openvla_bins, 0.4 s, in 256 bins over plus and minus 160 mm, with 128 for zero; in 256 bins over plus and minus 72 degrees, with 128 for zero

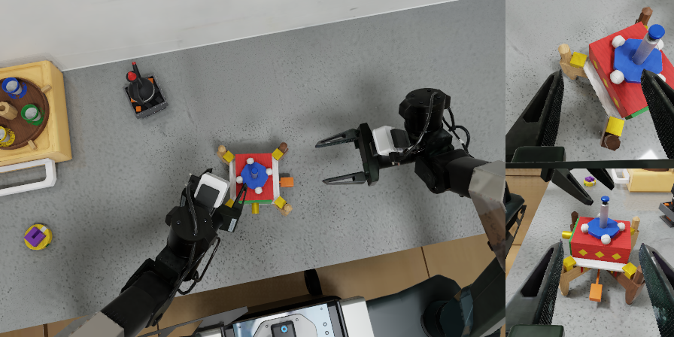R 133 -11 729, -98 19 7, -17 -96 20, 59. L -50 26 751, 34 -65 67, 91 40 -8, 62. Camera 902, 0 -21 -98

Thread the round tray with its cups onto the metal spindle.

128 128 127 129 128 128 171 62 96 128 121 123 104 156
